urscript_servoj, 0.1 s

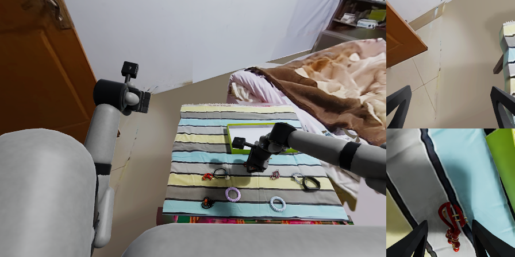R joints -32 38 -56 -87 5 47 -39, 480 -173 13, 6 17 -98, 91 -42 -2, 48. L joints -3 19 4 -127 9 75 0, 596 274 244, 75 12 -65, -2 -98 -21, 89. Torso joints 445. Base. Camera 66 59 659, 69 0 -72, 1 -100 1
servoj([-0.5630, 0.6675, -0.9802, -1.5135, 0.0917, 0.8209, -0.6778]) # right
rq_move(120) # right
servoj([-0.0454, 0.3337, 0.0676, -2.2181, 0.1556, 1.3153, 0.0082]) # left
rq_move(3) # left
set_torso([0.445])
set_base([0.000, 0.000, 0.0000])

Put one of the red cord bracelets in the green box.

servoj([-0.5604, 0.6688, -0.9790, -1.5224, 0.0917, 0.8207, -0.6703]) # right
set_base([0.000, 0.000, -0.0003])
